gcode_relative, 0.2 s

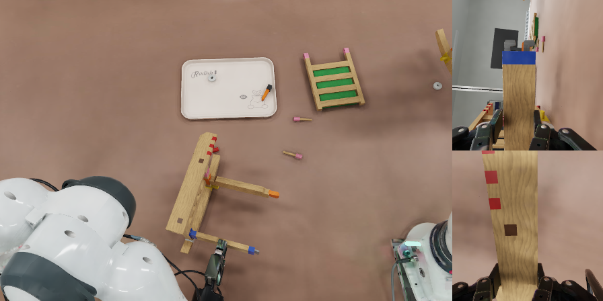R 531 -718 220, -26 -6 -96, 33 -94 -3, 44. L 6 39 89, 96 -27 -9, -11 -6 -99, 38. Camera -82 7 1034, 35 2 -94, -1 -100 -2

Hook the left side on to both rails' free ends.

T1 G91 G1 X-17.4 Y21.3 Z-0.2 A-0.1 B0.2 C-1.4 S3.4
T2 G91 G1 X0.0 Y0.0 Z0.0 A0.0 B0.0 C0.0 S0.1
